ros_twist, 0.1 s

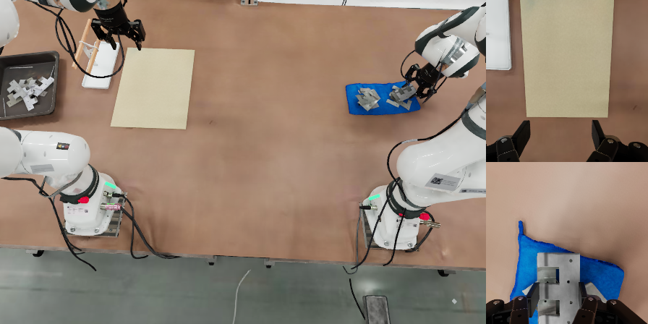R 480 -671 34, 5 14 -99, -88 -47 -12, 51. L 398 387 306, -1 -1 -100, 2 -100 1, 76. Camera -285 1 1067, 37 0 -93, 4 -100 2

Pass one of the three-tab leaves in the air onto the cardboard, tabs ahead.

right_twist: {linear: {x: -0.001, y: 0.023, z: 0.114}, angular: {x: 0.00, y: 0.00, z: 0.00}}
right_gripper: {position: 0.032}
left_twist: {linear: {x: 0.000, y: 0.000, z: 0.000}, angular: {x: 0.00, y: 0.00, z: 0.00}}
left_gripper: {position: 0.076}
